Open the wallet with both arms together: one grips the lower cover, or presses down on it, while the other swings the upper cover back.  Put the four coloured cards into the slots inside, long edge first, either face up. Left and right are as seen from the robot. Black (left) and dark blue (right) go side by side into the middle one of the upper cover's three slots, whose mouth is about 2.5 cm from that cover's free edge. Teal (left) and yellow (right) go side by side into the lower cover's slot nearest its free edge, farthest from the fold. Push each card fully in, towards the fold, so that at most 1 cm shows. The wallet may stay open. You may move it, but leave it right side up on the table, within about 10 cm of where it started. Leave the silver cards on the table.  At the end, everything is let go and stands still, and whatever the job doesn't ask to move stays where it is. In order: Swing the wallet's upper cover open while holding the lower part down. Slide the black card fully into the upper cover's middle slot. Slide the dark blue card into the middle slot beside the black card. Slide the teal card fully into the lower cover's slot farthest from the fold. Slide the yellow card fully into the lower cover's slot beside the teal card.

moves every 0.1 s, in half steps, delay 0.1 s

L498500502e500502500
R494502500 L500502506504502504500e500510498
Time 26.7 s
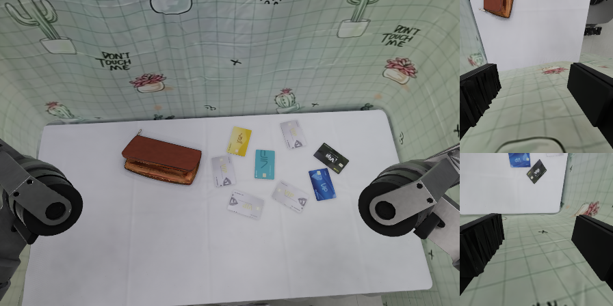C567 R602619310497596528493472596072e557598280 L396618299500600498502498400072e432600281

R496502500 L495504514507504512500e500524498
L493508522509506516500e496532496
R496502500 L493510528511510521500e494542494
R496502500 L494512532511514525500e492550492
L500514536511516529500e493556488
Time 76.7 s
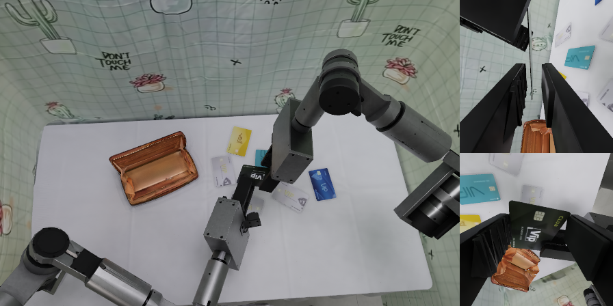C567 R518669306472593475488471405055e594625289 L508672305532524592519593469016e421641265

L502502504
L500500504
L500500504
L502502504
L502500504
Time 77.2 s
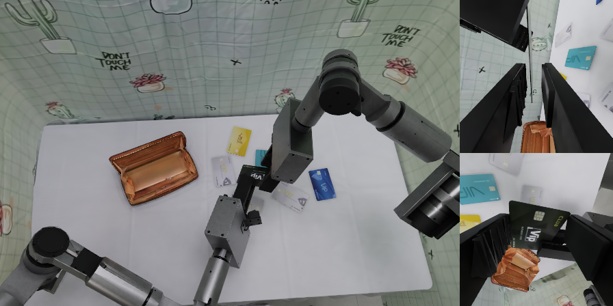C567 R518669306472593475488471405055e594625289 L509672306532524592519593469016e421641265

L500500502500500500495
L500500500500500500495
L500500500500500500495
L500500500498500500495
L500500500500500500495
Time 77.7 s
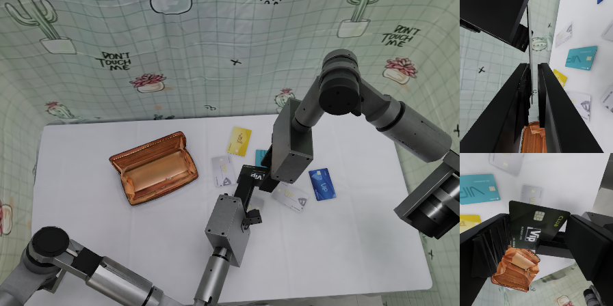C567 R518669306472593475488471405055e594625289 L509672306532524592519593468005e421641265

L500500500500500500495
hold
hold
hold
L500500500500500500508
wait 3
R500500500502500500515
R500500500500500500515
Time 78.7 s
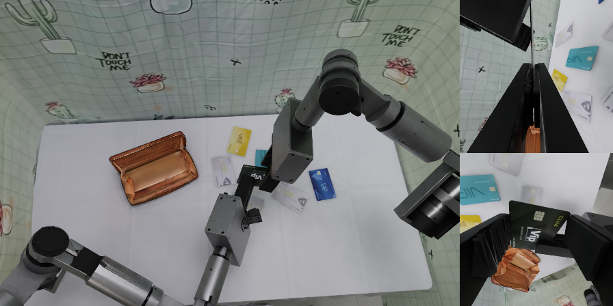C567 R518669306472593475488471405066e594625289 L509672306532524592519593468001e421641265

hold
hold
hold
hold
R508490502
R514480503
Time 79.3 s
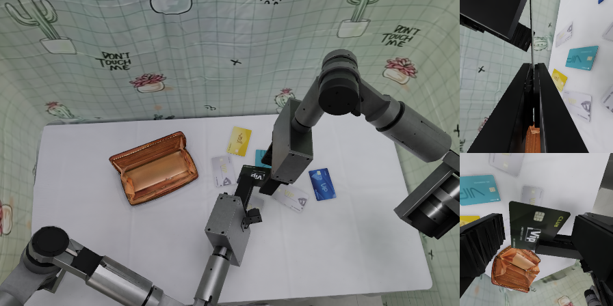C567 R519668306472593475488471405070e595624290 L509672306532524592519593468001e421641265

R514478505
R514478503
R516476503
R516476505
R510484502
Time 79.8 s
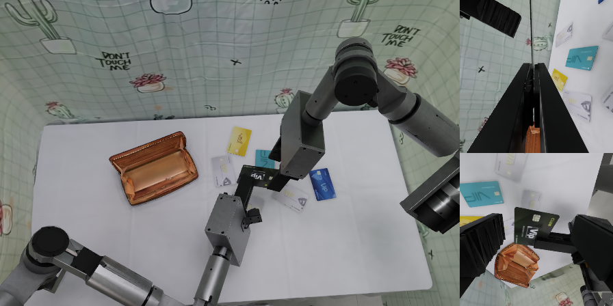C567 R523662307473593475488471405070e597622291 L509672306532524592519593468001e421641265

R504494502
hold
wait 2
L496500502498498500500e500502498
L486496507492492500500e496506496
L473492513486486499500e492512492
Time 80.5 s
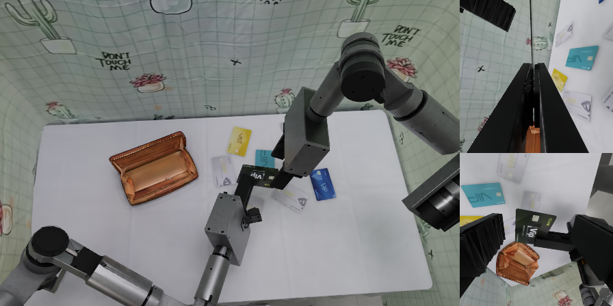C567 R524661307472593475488471405070e597621291 L508671308530526592520592467001e420642265

L461492516478482501500e491516490
L451496516470478501500e487520487
L443500513466478500500e485524483
L440506507462482500500e481526481
L438510501460486500500e481526481
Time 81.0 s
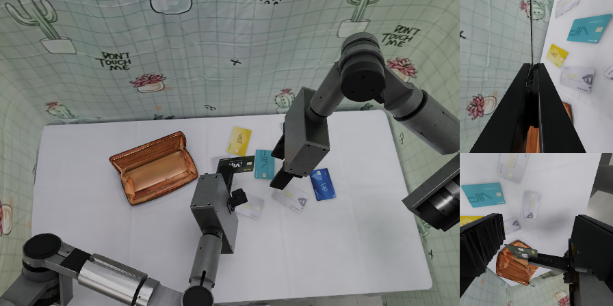C567 R524661307472593475488471405070e597621291 L493670312512552585527581447001e416646262

L440512497460488498500e483526481
L446516493464492498500e485524481
L454514492470496497500e487520483
L464510492478496497500e489516485
L480506495488498499500e496508492
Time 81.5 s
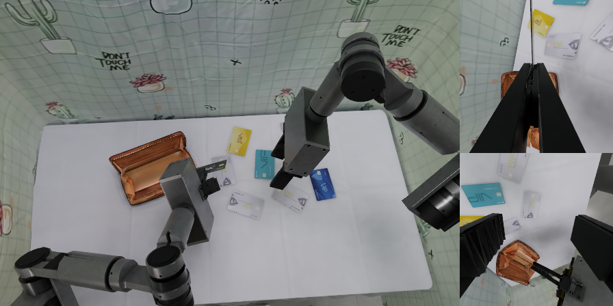C567 R524661307472593475488471405070e597621291 L479674310507575566532561427000e412652258

L494502498e498504496
hold
hold
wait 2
L488500507498498502500e500498502
L457500524492490508500e500494508
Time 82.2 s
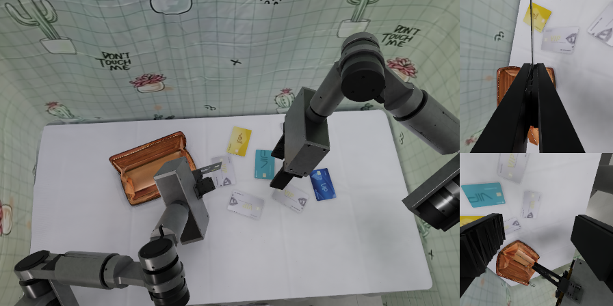C567 R524661307472593475488471405070e597621291 L478674310507576564532559426000e412652257

L422498538481482513500e499488516
L398498541471480515500e499482522
L388498532465480514500e499480524
L393498513457482510500e501478524
L410498494454488504500e501480522
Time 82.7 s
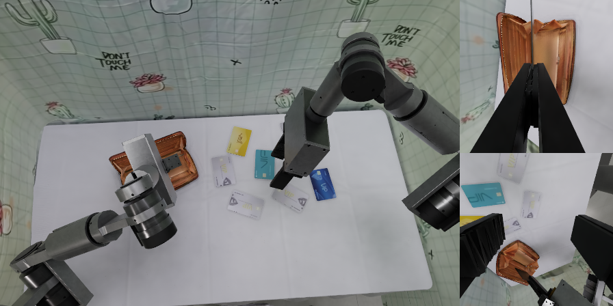C567 R524661307472593475488471405070e597621291 L451675317487592537538539416000e412649261

L433496483458494498500e501482518
L455496480466498494500e499486514
L477498487480500495500e500492508
L494498498494500498500e502496504
hold
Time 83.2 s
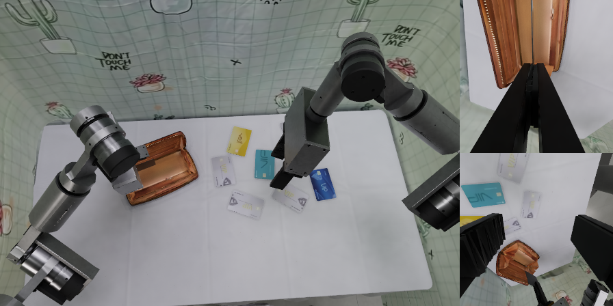C567 R524661307472593475488471405070e597621291 L440675313488599512540516410000e412646265

hold
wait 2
L494500510
L489502521
L487504523
L489502523
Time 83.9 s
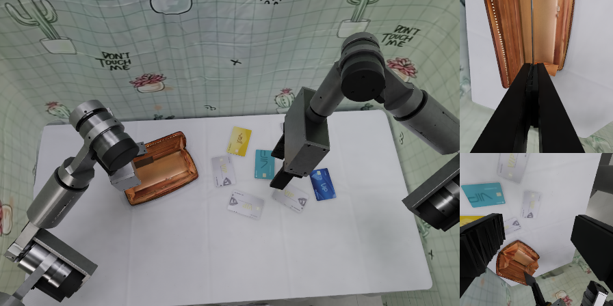C567 R524661307472593475488471405070e597621291 L438675316488599512540516410000e411645266

L489502525
L489502521
L487502519
L487504523502498498500
L487504525
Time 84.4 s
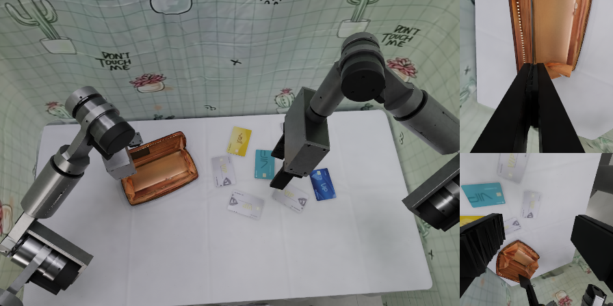C567 R524661307472593475488471405070e597621291 L435676323488599513540516410000e408642268

L491502516
L496512504
L500522496500500502500
L500520496
L498512498496500498500
